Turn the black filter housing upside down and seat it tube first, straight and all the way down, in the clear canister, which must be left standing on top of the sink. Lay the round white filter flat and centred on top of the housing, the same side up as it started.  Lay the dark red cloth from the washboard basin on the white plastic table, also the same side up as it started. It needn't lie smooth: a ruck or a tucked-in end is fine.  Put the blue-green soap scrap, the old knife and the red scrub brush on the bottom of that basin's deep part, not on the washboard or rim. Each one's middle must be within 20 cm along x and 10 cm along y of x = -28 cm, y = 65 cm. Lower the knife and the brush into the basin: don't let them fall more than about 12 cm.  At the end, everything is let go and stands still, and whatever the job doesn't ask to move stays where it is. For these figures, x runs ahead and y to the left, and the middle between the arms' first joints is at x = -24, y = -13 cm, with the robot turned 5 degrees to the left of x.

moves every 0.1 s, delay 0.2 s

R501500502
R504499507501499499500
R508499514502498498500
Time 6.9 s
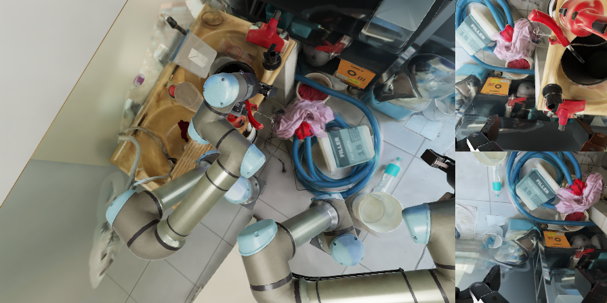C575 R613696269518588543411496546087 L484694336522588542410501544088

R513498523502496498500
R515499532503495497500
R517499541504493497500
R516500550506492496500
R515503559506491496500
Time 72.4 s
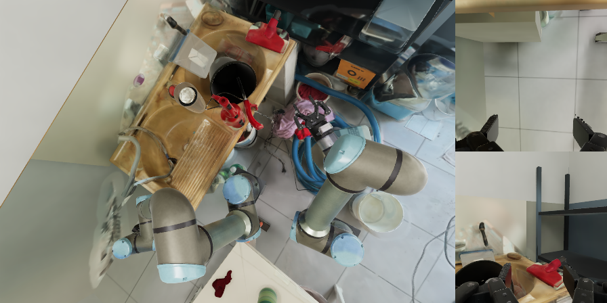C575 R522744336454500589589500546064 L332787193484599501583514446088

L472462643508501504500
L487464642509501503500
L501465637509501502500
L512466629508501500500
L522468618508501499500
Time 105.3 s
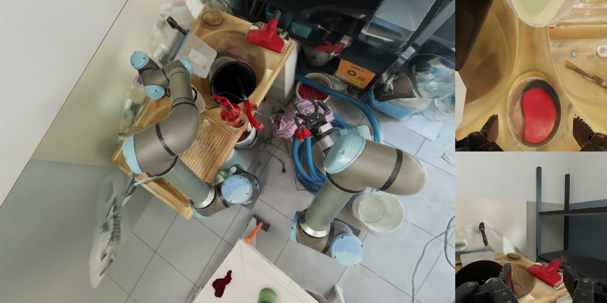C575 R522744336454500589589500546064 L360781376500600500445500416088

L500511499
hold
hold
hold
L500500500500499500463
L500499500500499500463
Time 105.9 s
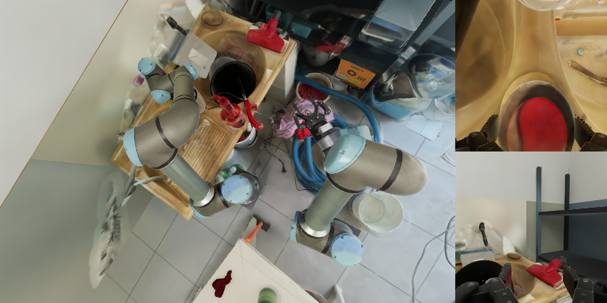C575 R522744336454500589589500546064 L360794376500600500446500416088

L500499500500500500463
L500500500500500500476
L500500500500500500477
L500500500500500500477
hold
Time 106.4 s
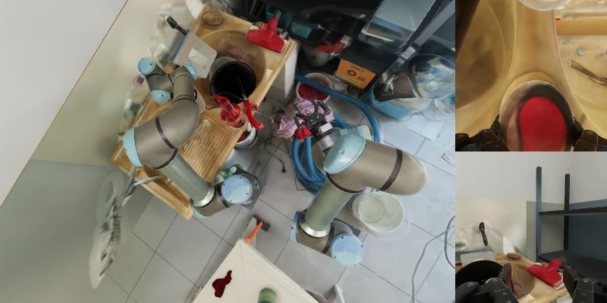C575 R522744336454500589589500546064 L360794376500600500446500416074

hold
hold
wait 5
L494493485500497500490
L481478446501489500490
L471460399502480500490
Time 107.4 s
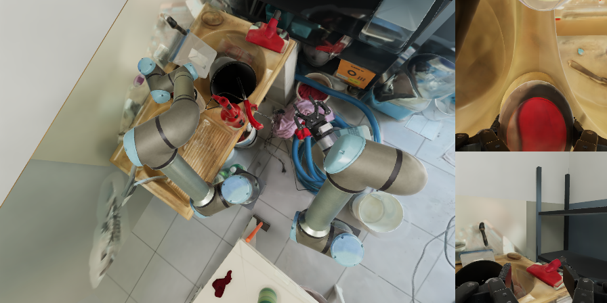C575 R522744336454500589589500546064 L360794376500600500446500416074

L473453369503474500490
L485460373503475500490
L495475409503482500490
L500489458502492500490
L500496491
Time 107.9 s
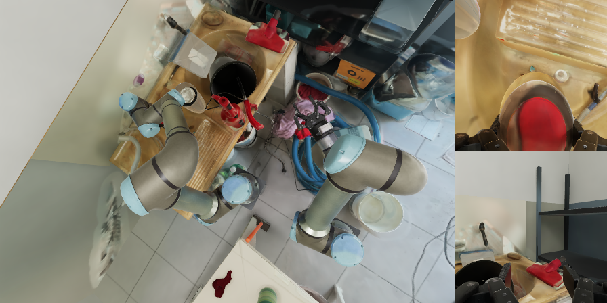C575 R522744336454500589589500546064 L351778329500600503475502403074

hold
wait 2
L497507501500499500490
L491528502500496500490
L482558500499493500490
L478587494498489499490
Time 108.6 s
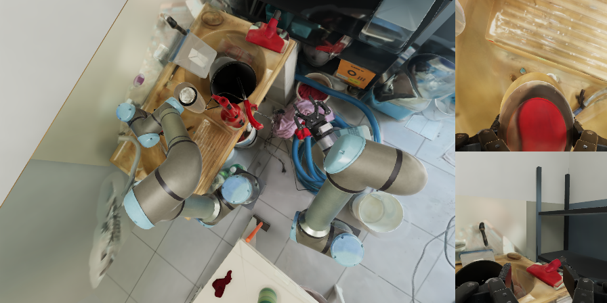C575 R522744336454500589589500546064 L350778323500600504480504402074

L479605486498487499490
L485613477498486499490
L492610470498487500490
L499599467498488500490
L504579469498490500490
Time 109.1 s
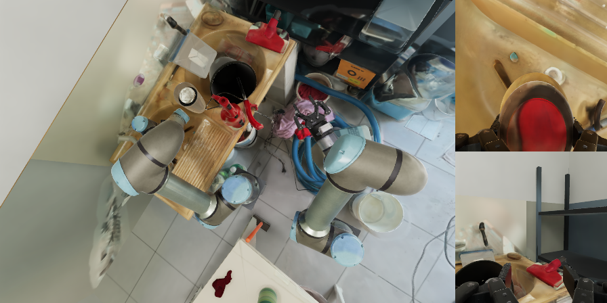C575 R522744336454500589589500546064 L342814320500600502496502400074

L505550478499493499490
L503522489499497499490
L501506497
hold
hold
